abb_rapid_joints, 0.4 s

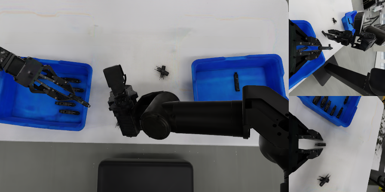R joints -79 -13 111 -95 -128 6 -59, 436 92 48, 44 16 -88, 33 -94 0, 29. L joints -57 49 -67 -54 34 -32 -99, 404 245 144, -39 -69 -61, -87 49 0, 13. Camera 300 8 851, 14 0 -99, 2 -100 0
T_ROB_R: MoveAbsJ [-79.4,-12.8,110.9,-94.7,-127.6,6.0,-58.9], vmax, fine, tool0;
T_ROB_R: g_MoveTo 29.3;
T_ROB_L: MoveAbsJ [-56.6,49.4,-66.8,-54.4,34.3,-32.2,-98.8], vmax, fine, tool0;
T_ROB_L: g_MoveTo 13.2;

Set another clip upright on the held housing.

T_ROB_R: MoveAbsJ [-78.2,-11.8,112.1,-92.3,-126.6,5.5,-57.2], vmax, fine, tool0;
T_ROB_R: g_MoveTo 30.2;
T_ROB_L: MoveAbsJ [-56.7,49.4,-67.0,-54.4,34.5,-32.2,-98.7], vmax, fine, tool0;
T_ROB_L: g_MoveTo 0.0;
